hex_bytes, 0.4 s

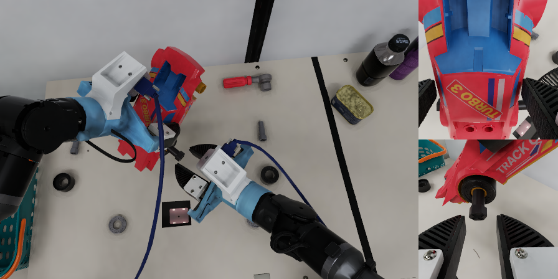R -46 566 155, -70 46 55, 62 1 79, 33. L -113 495 230, 39 81 44, 76 -1 -65, 93. Camera 723, -1 94 33, 100 1 0

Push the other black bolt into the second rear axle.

7647E578F77F96283EA458008008008008008006F4
